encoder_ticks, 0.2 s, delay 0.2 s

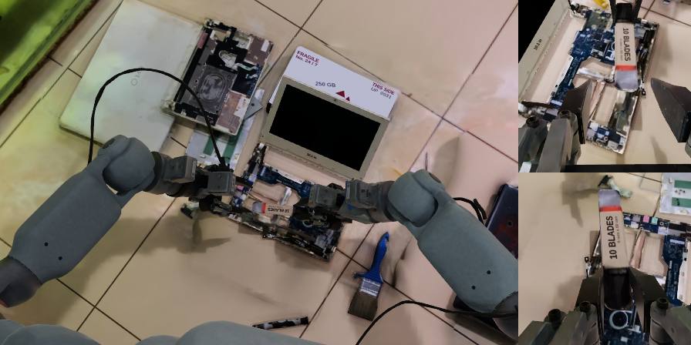R joints -25 56 -45 72 16 -4 -47, 386 3 125, -8 67 -74, 99 11 0, 23. L joints 56 -49 1 -86 -1 7 56, 380 107 159, 12 -70 -71, -99 -16 -1, 50. Camera 97 15 1467, 25 6 -97, 23 -97 0
1768,2687,1531,2870,2225,2008,1519,23,2687,1490,2057,1071,2039,2128,2685,50

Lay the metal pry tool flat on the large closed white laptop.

1791,2720,1524,2825,2221,2027,1488,7,2687,1490,2057,1071,2038,2128,2685,50
